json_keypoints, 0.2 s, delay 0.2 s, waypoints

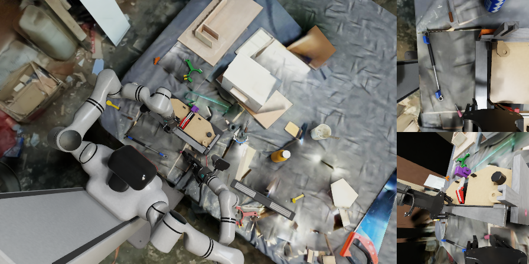R 232 -92 70, 12 80 -59, 20 -60 -77, 34. L 287 34 94, -9 -14 -99, 100 2 -9, 27. Camera 179 -200 1321, 14 11 -98, 63 -78 0
{"right": {"points": [217.1, -187.8, 141.1, 226.4, -76.0, 90.8, 237.3, -108.6, 49.3]}, "left": {"points": [297.3, 50.7, 212.6, 310.5, 34.8, 92.1, 263.6, 34.0, 96.3]}}

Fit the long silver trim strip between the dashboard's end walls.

{"right": {"points": [217.4, -188.3, 141.5, 226.7, -76.4, 91.2, 237.7, -109.0, 49.7]}, "left": {"points": [296.9, 43.7, 204.2, 296.5, 34.4, 84.1, 276.6, 34.1, 85.9]}}
